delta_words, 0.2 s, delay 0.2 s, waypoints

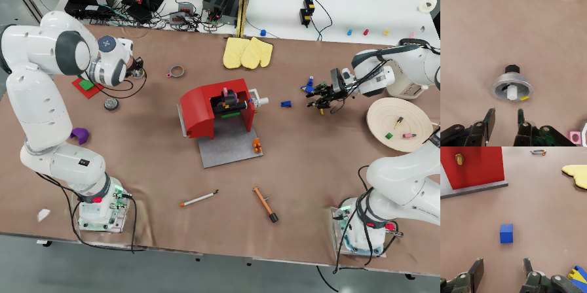R 443 1060 777, -79 61 5, 7 0 100, 50. L -410 1035 921, 0 91 41, 81 -24 54, 29. Camera 1110, 1 90 44, 100 -1 0

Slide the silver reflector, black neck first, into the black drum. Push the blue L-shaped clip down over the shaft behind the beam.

R left 33 down 8 tipright 1 open 1 L left 5 down 10 away 23 tipnear 1 open 1
